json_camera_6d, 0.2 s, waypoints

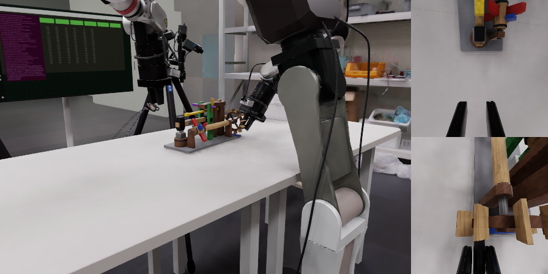R 161 -44 1339, -50 86 -8, -74 -38 56, 15. L -159 -118 1055, 9 94 33, 76 15 -63, 22. Camera 316, 0 -97 -24
{"right": {"position": [0.161, -0.044, 1.339], "rotation": [-0.447, -0.341, -0.827, -0.739, -0.381, 0.556], "gripper": 0.015}, "left": {"position": [-0.159, -0.118, 1.055], "rotation": [0.642, -0.304, 0.704, 0.762, 0.149, -0.630], "gripper": 0.022}}

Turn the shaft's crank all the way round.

{"right": {"position": [0.154, -0.041, 1.346], "rotation": [-0.447, -0.340, -0.828, -0.738, -0.383, 0.555], "gripper": 0.009}, "left": {"position": [-0.159, -0.118, 1.055], "rotation": [0.642, -0.304, 0.704, 0.762, 0.149, -0.630], "gripper": 0.022}}
